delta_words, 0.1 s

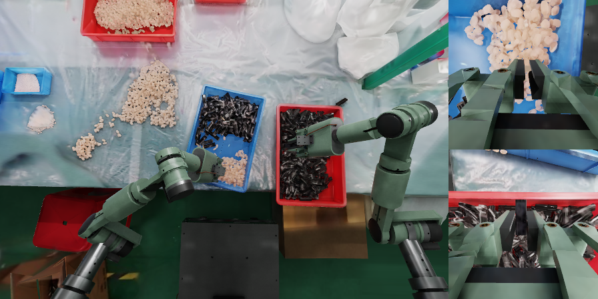R 241 731 105, -28 96 1, 3 0 100, 14. L -11 785 18, 34 94 -8, -23 0 -97, 6. Camera 834, 0 99 12, 100 0 0

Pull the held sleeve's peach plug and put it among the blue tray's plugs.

R right 26 down 14 near 2 tipright 4 close 14 L right 1 up 2 near 1 cw 1 close 2
